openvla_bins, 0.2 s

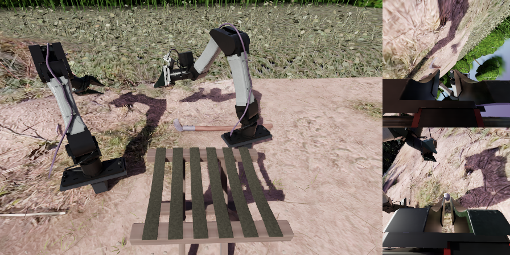R -180 -222 1013, -97 9 24, 23 -9 97, 15. L -474 -199 1015, 54 19 82, 7 -98 18, 40. Camera 623, 0 -81 -59

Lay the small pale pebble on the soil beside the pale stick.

107 123 115 118 123 150 0 155 116 128 132 142 102 121
